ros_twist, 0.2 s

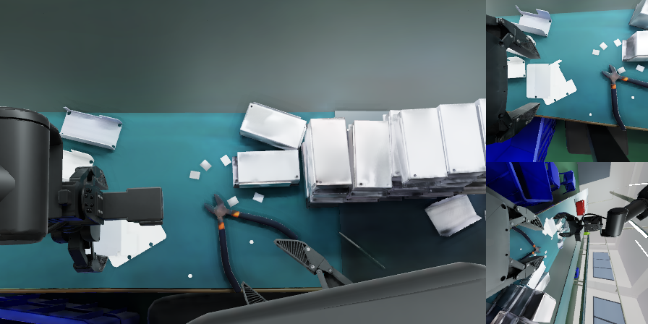R 167 3 117, 68 69 -25, 71 -70 0, 69. L 256 251 18, 0 0 -100, -100 5 0, 107. Camera 148 35 836, 22 -2 -97, -11 -99 0

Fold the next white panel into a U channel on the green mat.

right_twist: {linear: {x: 0.000, y: 0.000, z: 0.000}, angular: {x: 0.00, y: 0.00, z: 0.00}}
right_gripper: {position: 0.070}
left_twist: {linear: {x: -0.005, y: -0.001, z: -0.002}, angular: {x: 0.00, y: 0.01, z: -0.07}}
left_gripper: {position: 0.107}
